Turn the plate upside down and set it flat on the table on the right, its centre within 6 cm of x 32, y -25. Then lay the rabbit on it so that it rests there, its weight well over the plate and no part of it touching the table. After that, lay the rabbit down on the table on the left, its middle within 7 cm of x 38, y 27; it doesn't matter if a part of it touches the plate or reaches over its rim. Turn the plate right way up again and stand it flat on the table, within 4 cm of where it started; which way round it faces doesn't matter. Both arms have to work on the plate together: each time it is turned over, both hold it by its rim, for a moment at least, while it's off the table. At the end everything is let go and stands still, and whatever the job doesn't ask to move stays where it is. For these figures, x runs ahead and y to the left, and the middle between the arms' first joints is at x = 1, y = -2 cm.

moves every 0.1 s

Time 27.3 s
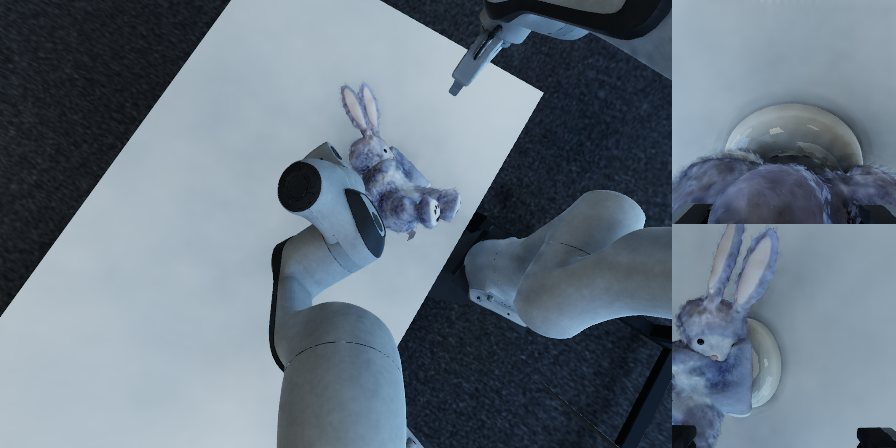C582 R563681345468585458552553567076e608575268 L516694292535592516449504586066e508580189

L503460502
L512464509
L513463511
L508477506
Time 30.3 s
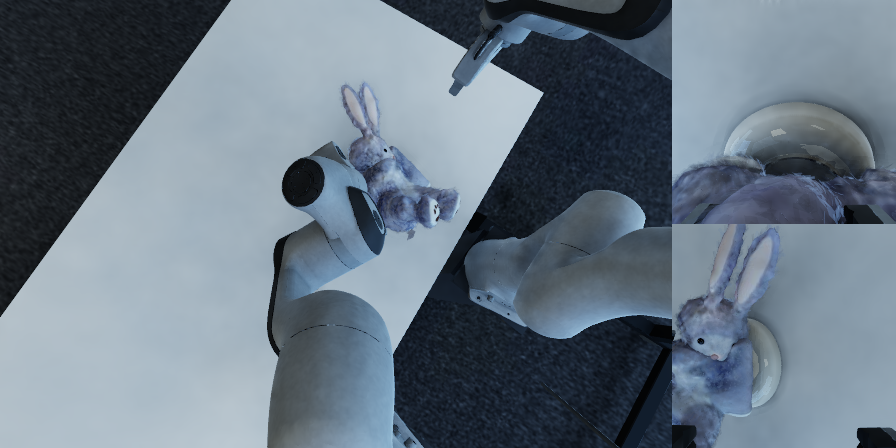C582 R563681345468585458552553567076e608575268 L518701293536592514452505588048e505583193

L499500501500500501460
L500501501500500500460
L500501500500500500460
L500501500500500500460
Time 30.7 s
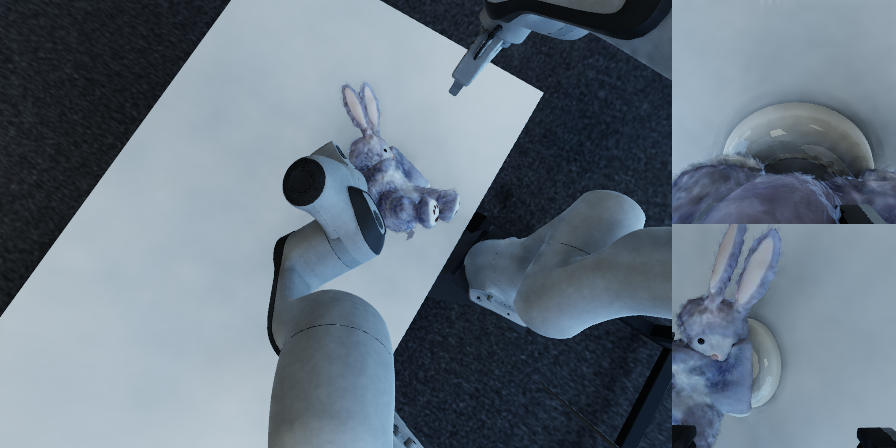C582 R563681345468585458552553567076e608575268 L518701293536592514452505588044e505583193

hold
hold
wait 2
L492485489501499500490
L483470479
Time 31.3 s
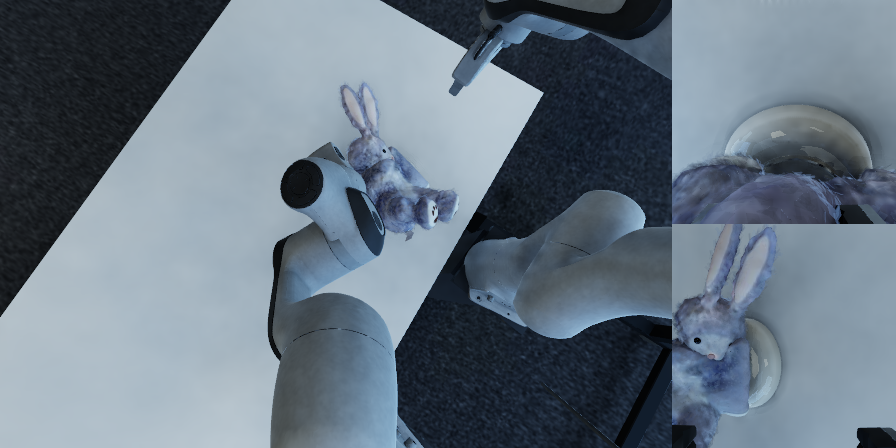C582 R563681345468585458552553567076e608575268 L516698291535592515452504587044e507581190

L469469460500497501490
L463480451500496501490
L459496446500496500490
L458497446501496500490
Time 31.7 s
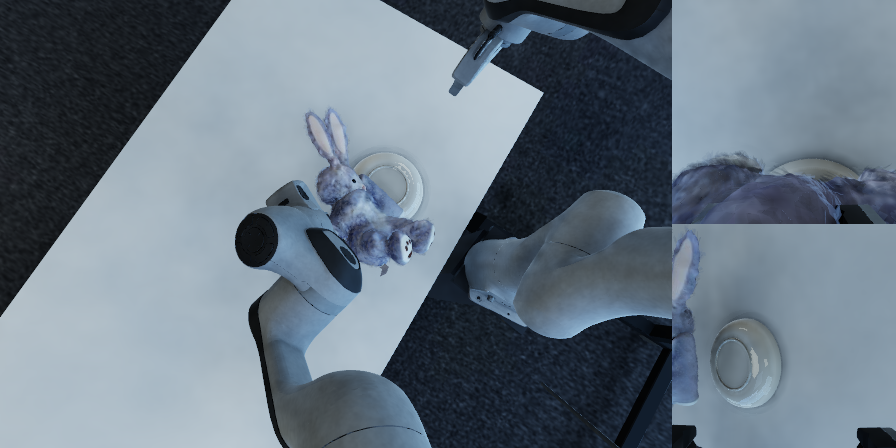C582 R563681345468585458552553567076e608575268 L500692271533593517447504585044e520575175

L459495447500497501490
L459497446500497501490
L459499446500497500490
L457499447501497500490
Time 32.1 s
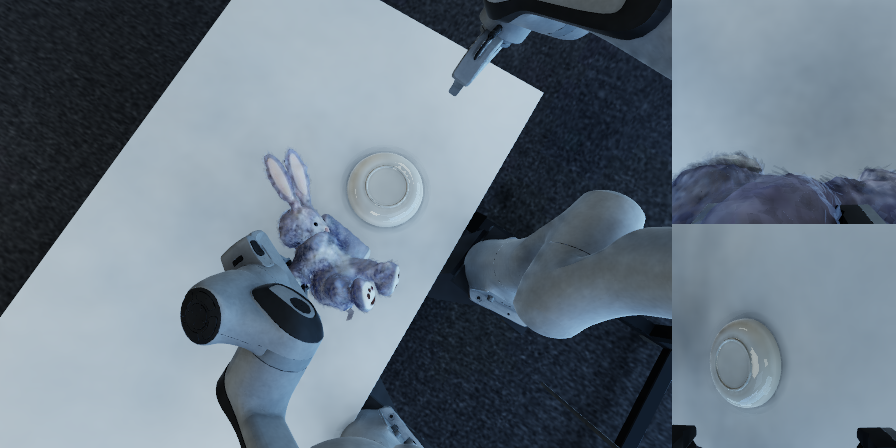C582 R563681345468585458552553567076e608575268 L482691248531593519443503582044e528574166

L458498446501497501490
L458498445500497501490
L458498446500497501490
L457499446499498500490
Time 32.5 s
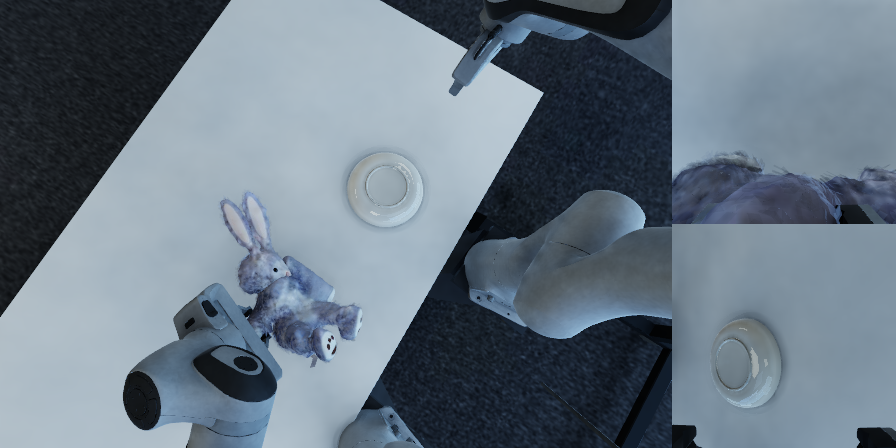C582 R563681345468585458552553567076e608575268 L465691226529593521439501579044e531574161

L457499446499498500490
L457498446500497500490
L459501449500497501490
L461504451500498501490
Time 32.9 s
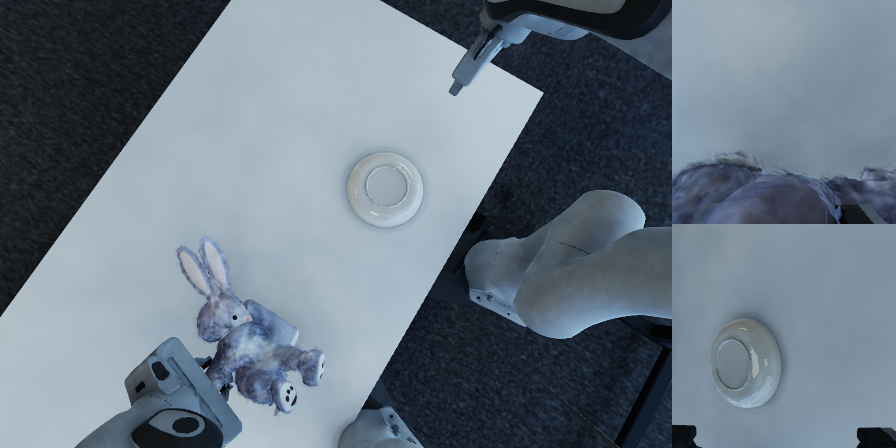C582 R563681345468585458552553567076e608575268 L448692203527594522435500576044e525574161

L469515461500498500490
L473525469500497500490
L479533477
L480534478499498501490
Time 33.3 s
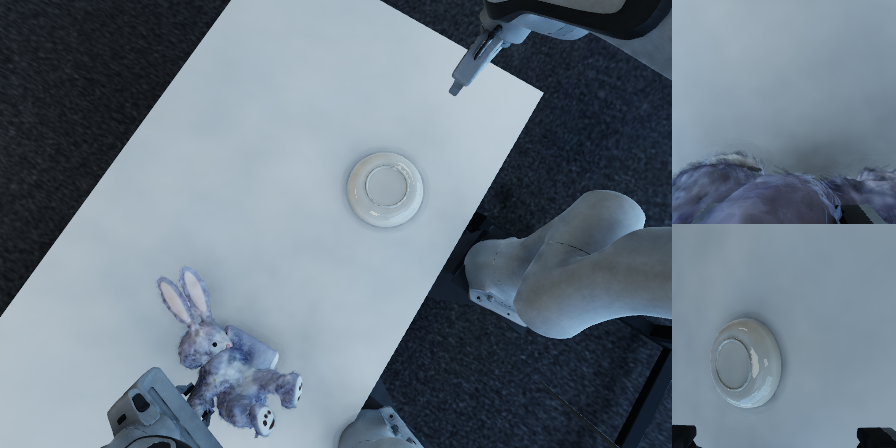C582 R563681345468585458552553567076e608575268 L438703191526594523433500574044e512574162

L488525486
L496518495
L500506503
L500502503
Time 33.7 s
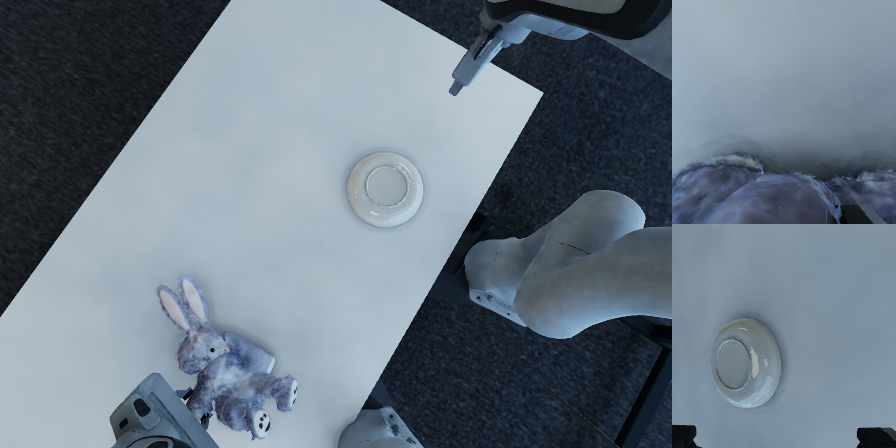C582 R563681345468585458552553567076e608575268 L436709188525594523432500574044e504575163

L500501502
L500501502
L500501502
L500501502
L500501502
L500501502
L500501502500500500524
L501501502500500500524
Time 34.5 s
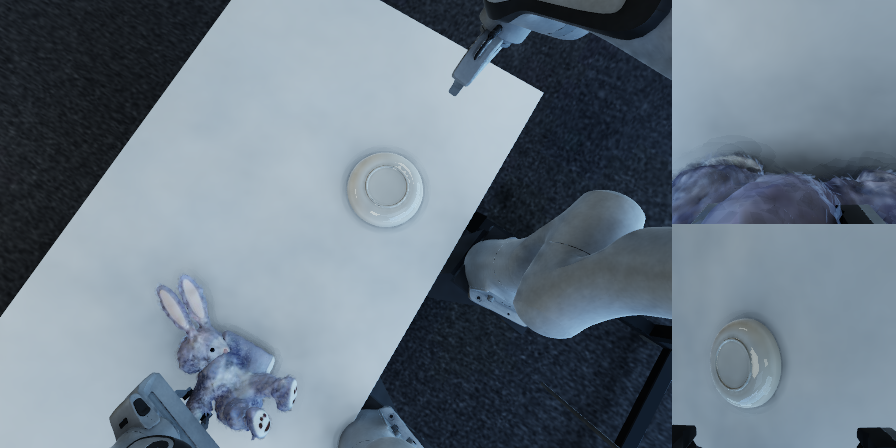C582 R563681345468585458552553567076e608575268 L436709188525594523432500574052e504575163

L501501502500500500524
L500500501500499500506
hold
hold
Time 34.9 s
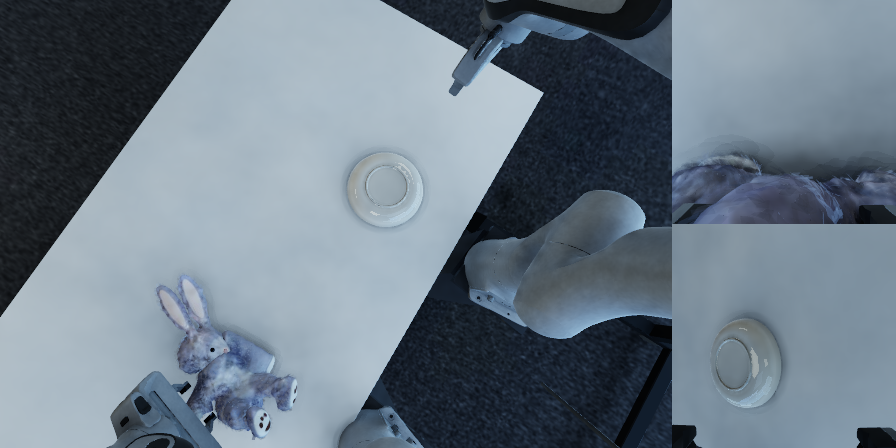C582 R563681345468585458552553567076e608575268 L436709188525594523432500573066e504575163

hold
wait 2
L497484497
L493468494
L496451500
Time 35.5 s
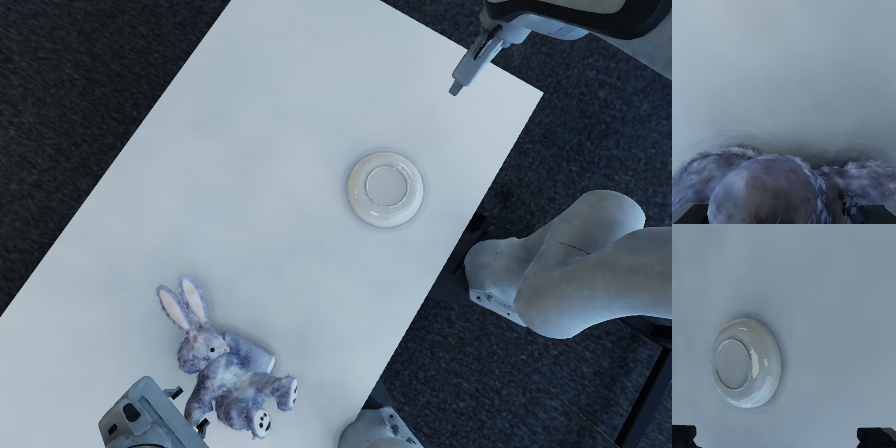C582 R563681345468585458552553567076e608575268 L434700187525594524432500573066e510574162

L503450508
L512455521
L516458527
L528475539
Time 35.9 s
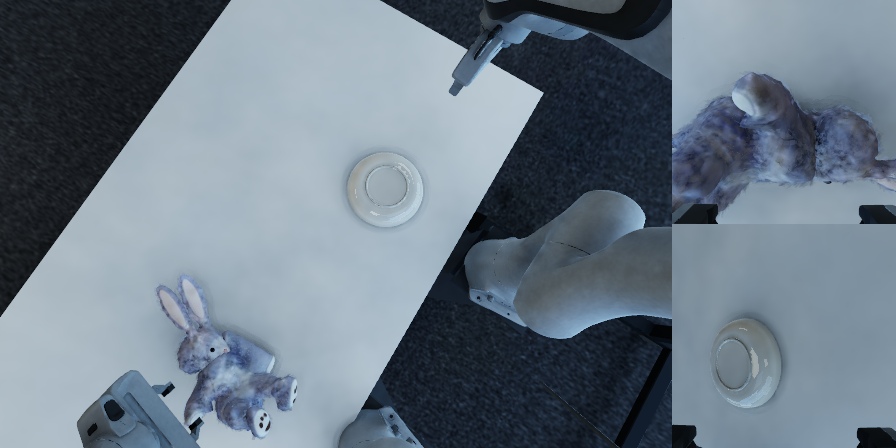C582 R563681345468585458552553567076e608575268 L439681196525594523432500573066e526574159

L537490549500498500500
L544504556
L543504555500497501500
R495509492 L542501555500497500500
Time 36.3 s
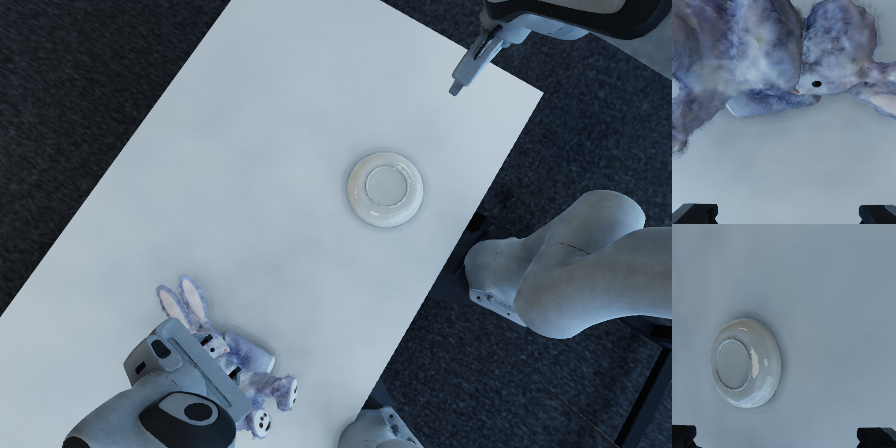C582 R563681345468585458552553567076e607575268 L456681219525594524430501571066e536575158

R489518484 L542502556500497500500
R485525480 L542503556
R485523481 L542504556500497501500
R487522483 L542503557500497500500
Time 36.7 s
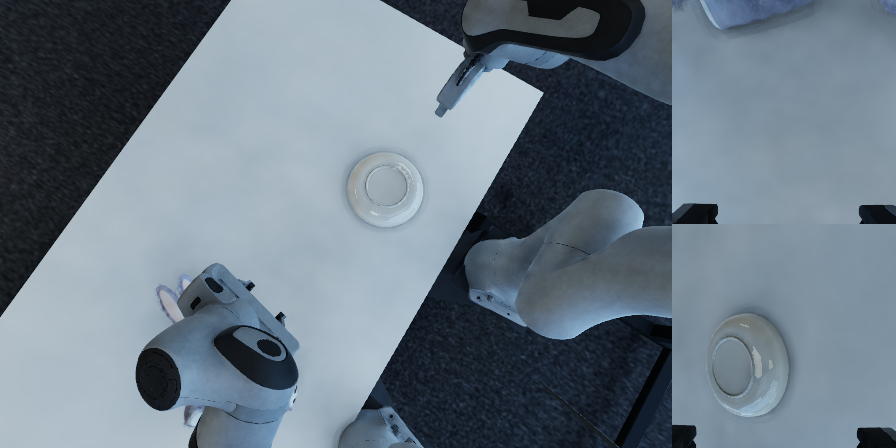C582 R558690337468585457552553567076e606574268 L474682242524594524427501569066e537575159

R486523482 L542503558501497500500
R486524482 L541508554
R486522482 L540515549500498501500
R486522482 L540533539500497500494
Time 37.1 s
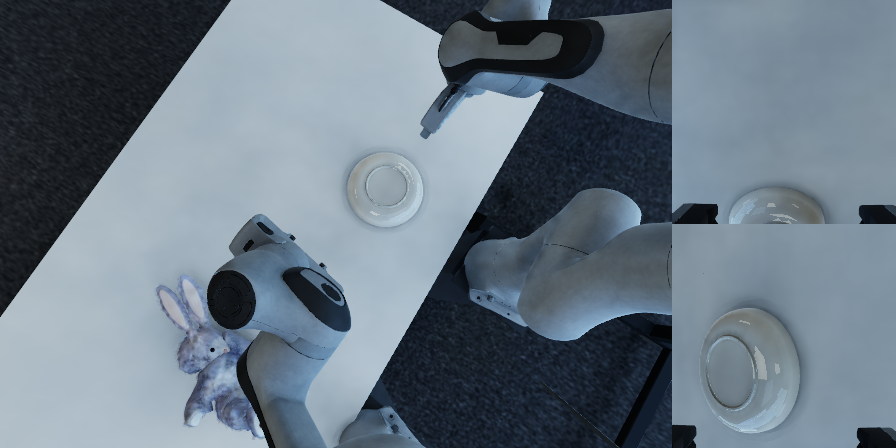C582 R552699329468585457552553567076e602574270 L492686264523594525425500567065e530575167

R486523482 L539545533500496500494
R486523482 L537555526500497500492
R486523482 L537554527500497501500
R486522482 L538553528501497500492
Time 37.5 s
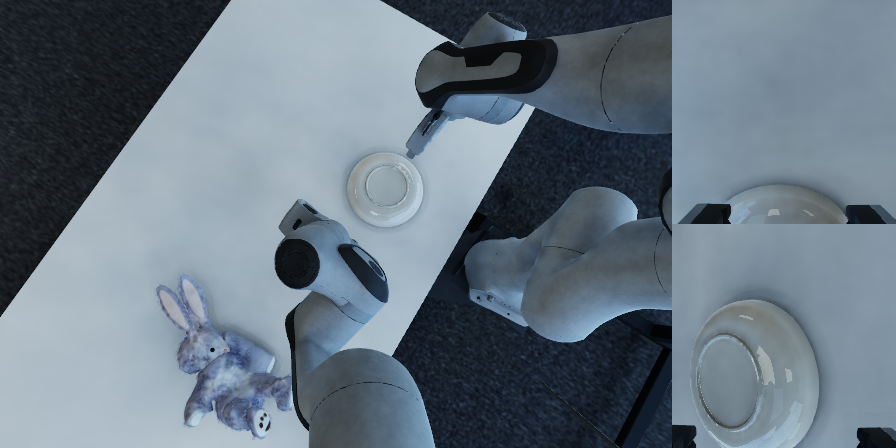C582 R547709321468585457552553567076e595575273 L508707275522594526422501563053e513578184

R487523481 L538554528501497500500
R492514489 L521532517
R497504497 L505509507
R500497503 L494493499
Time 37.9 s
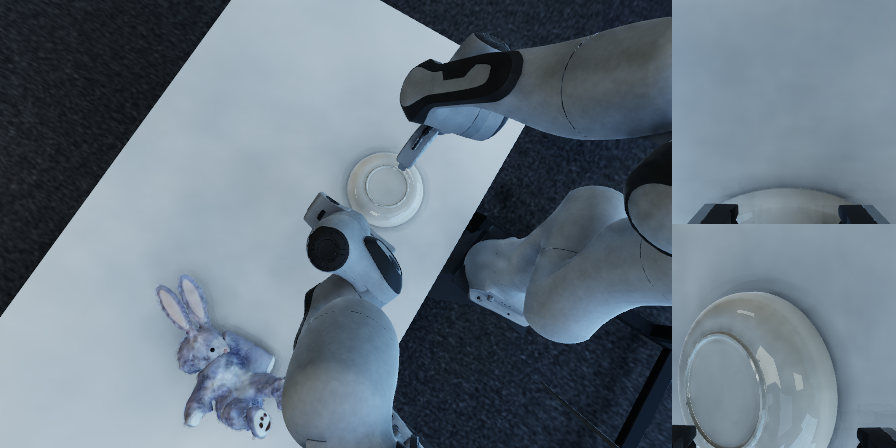C582 R544713318468585458552553567076e589576274 L515718281521594527421500561047e503586198

R501498500 L498497498
L502503499
hold
hold
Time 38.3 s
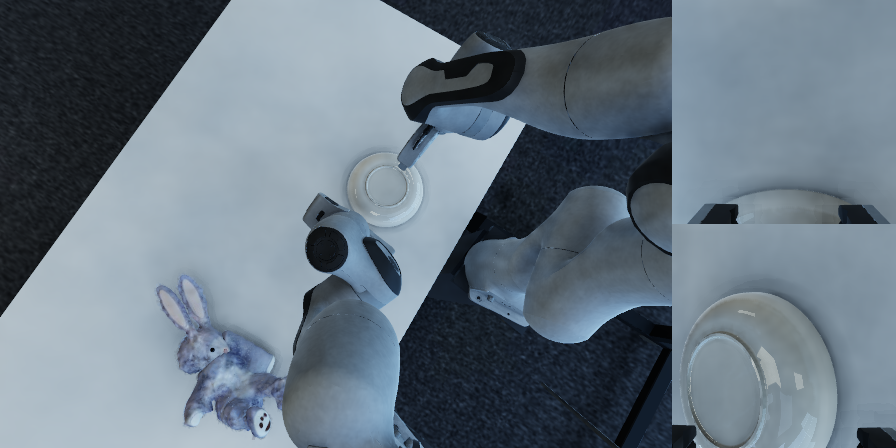C582 R544713318468585458552553567076e590576274 L515718280522594527421500561047e504585198

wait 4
R499503499 L500503501
R498505499 L501505502
R497507498 L501508503
R496508498 L501508503
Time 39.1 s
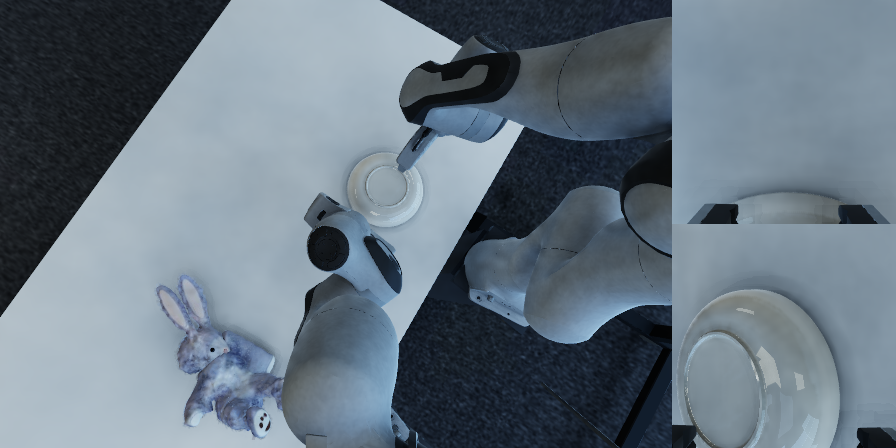C582 R544715317468585458552553567076e588576275 L516720281522594527421500561047e503587200

R496507498 L501508503
R496507499 L501507503
R496507499 L501507503
R496508499 L501507502
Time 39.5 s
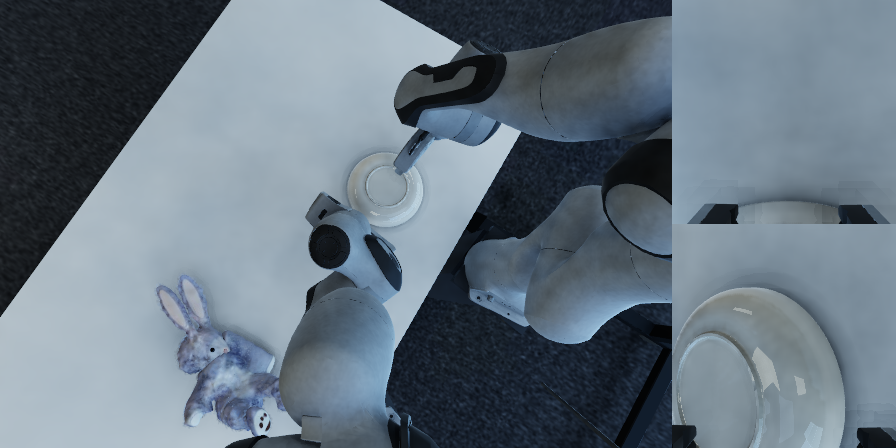C582 R543717316468585458552553567076e585577275 L516723282522594527421500562047e502589202

R496508498 L501508502
R497507498 L501508503
R496507498 L501507503
R496507499 L501507503
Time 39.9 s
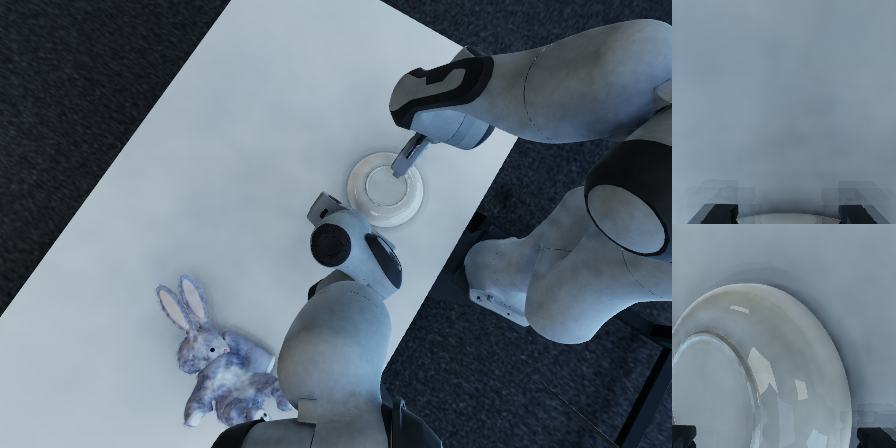C582 R542720315468585458552553567076e581577276 L517726283522594527421500562047e501591205

R497506499 L501506502
R498504500 L501505502
R499503501 L501503502
R499504501 L501503502
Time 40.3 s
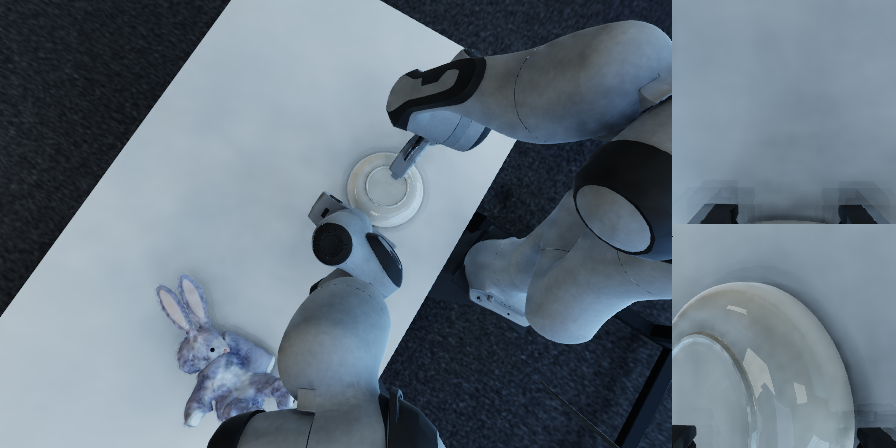C582 R542721315468585458552553567076e579578277 L518727283522594527421500562047e501592207

R499505501 L501503502
R499504501 L500503502
R499504501 L500502501
R499503501
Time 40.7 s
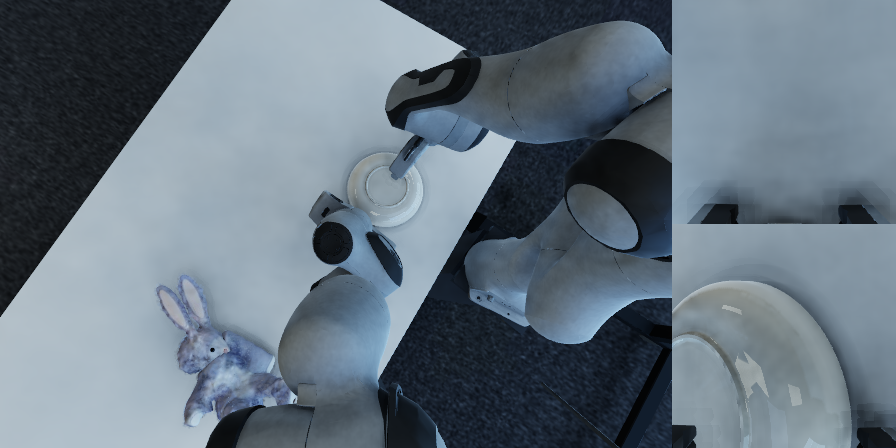C582 R542722315468585458552553567076e578578277 L518728284522594527421500562047e501593207

R499504501
R500500500
hold
hold
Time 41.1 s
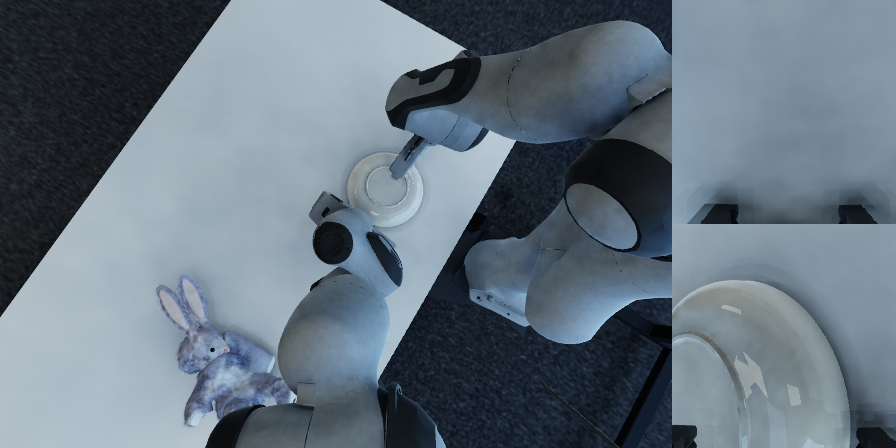C582 R542722315468585458552553567075e578578277 L518728284522594527421500562047e501593208

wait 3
R498499498 L500500501
R496498497 L501500502
R495498496 L502500503
R497499497 L503500503
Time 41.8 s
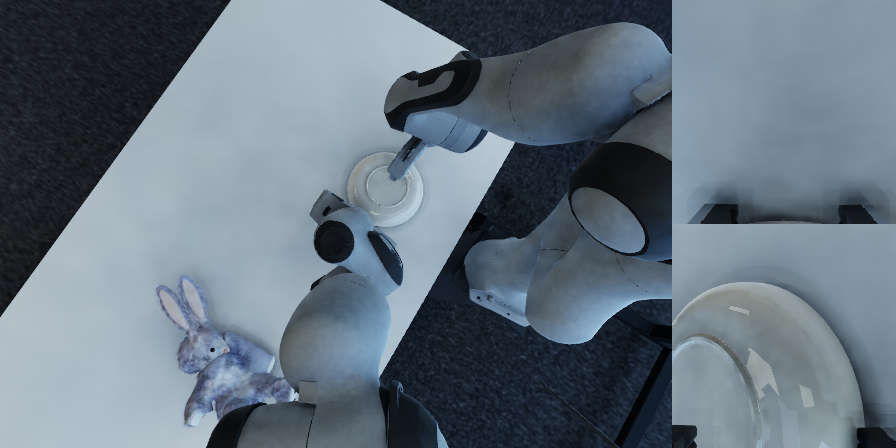C582 R540721314468585458552553567075e579578277 L518728285521594527421500561047e501593208

R498501497 L503499503
R497501495 L503498504
R496501493 L504497505
R494501492 L506496507
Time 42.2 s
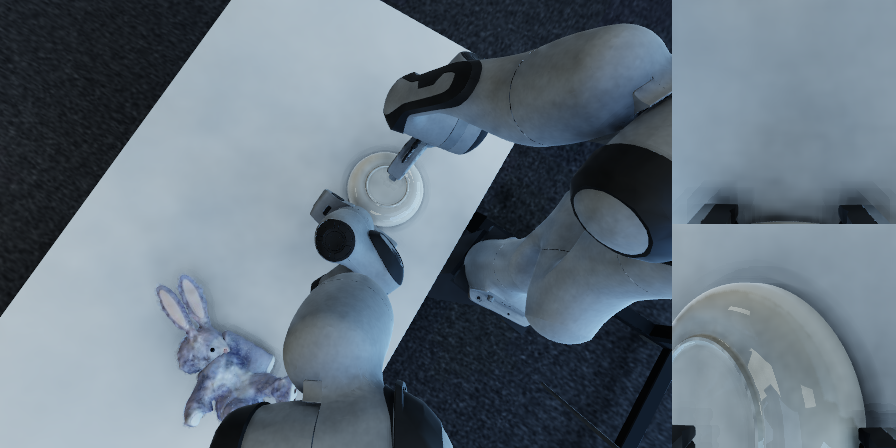C582 R540721314468585459552552567077e579578277 L518728285521594527421500561047e502593208

R493500490 L507495508
R493499489498500501500 L508494510
R492498488497500502500 L509494510
R492496487496500503500 L509493511
